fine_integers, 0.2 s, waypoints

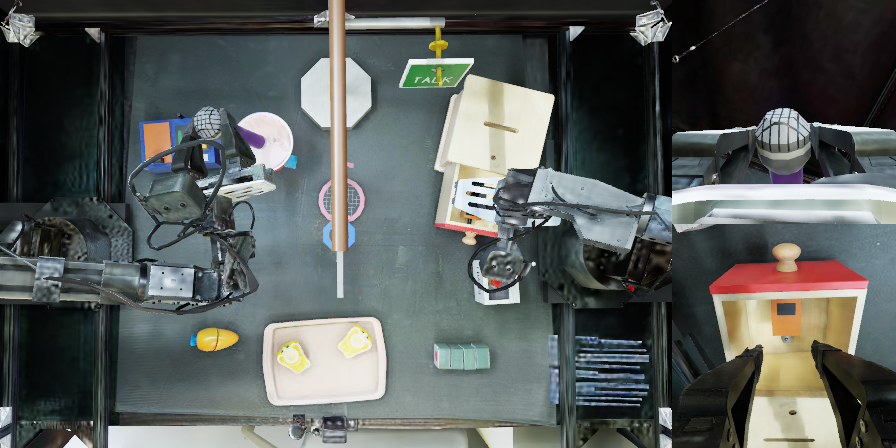R 81 -252 115, 0 -3 -100, 19 98 -3, 36. L 177 162 271, 98 15 -10, 17 -94 28, 37. Camera 19 -3 861, 4 0 -100, 0 -100 0
8097,-25215,11481,3072,31245,-488,3589,17718,16207,27052,22074,4907,20507,3661

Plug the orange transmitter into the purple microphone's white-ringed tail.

8180,-25138,8969,3140,31313,-722,3672,17724,16274,27041,22094,4927,20505,16
